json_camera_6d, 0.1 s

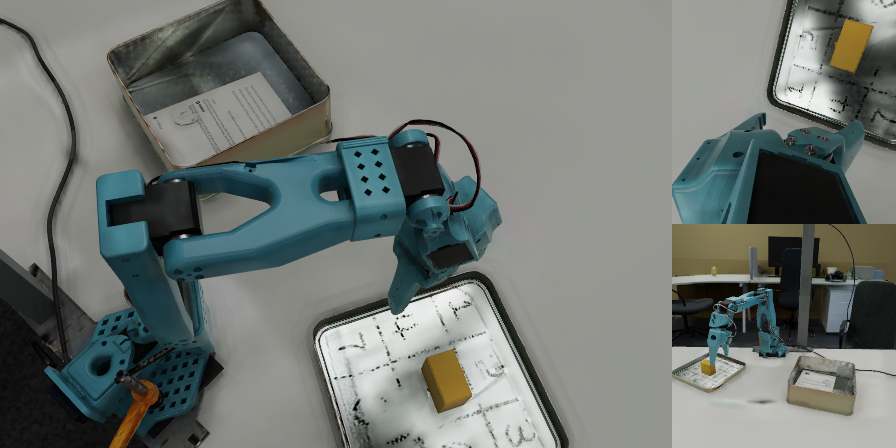R 95 34 491, 34 37 86, -78 62 5, 66. Camera 534, 0 -45 -89
{"arm": {"position": [0.095, 0.034, 0.491], "rotation": [0.521, 0.692, -0.500, -0.781, 0.623, 0.047], "gripper": 0.066}}

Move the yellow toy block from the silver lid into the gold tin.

{"arm": {"position": [0.097, 0.080, 0.471], "rotation": [0.425, 0.744, -0.516, -0.856, 0.516, 0.039], "gripper": 0.053}}
